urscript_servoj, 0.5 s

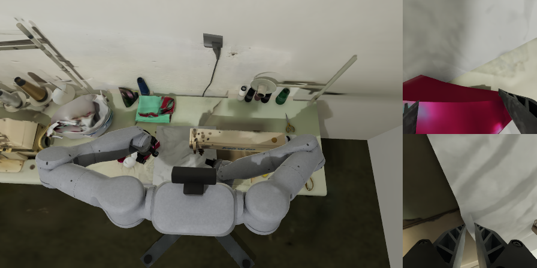R joints -25 -48 -40 -125 -57 39 52, 229 -83 18, 40 15 -91, 23 94 26, 9. L joints 26 -20 18 -113 12 23 -52, 258 268 24, 0 0 -100, -91 42 0, 83. Camera -17 -23 1211, 31 2 -95, 4 -100 -1
servoj([-0.4398, -0.8325, -0.7012, -2.1744, -0.9969, 0.6786, 0.9035]) # right
rq_move(228) # right
servoj([0.4596, -0.3538, 0.3149, -1.9666, 0.2070, 0.4002, -0.9158]) # left
rq_move(0) # left

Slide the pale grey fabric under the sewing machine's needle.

servoj([-0.4077, -0.7604, -0.7428, -2.1914, -1.0209, 0.6613, 0.8979]) # right
rq_move(255) # right
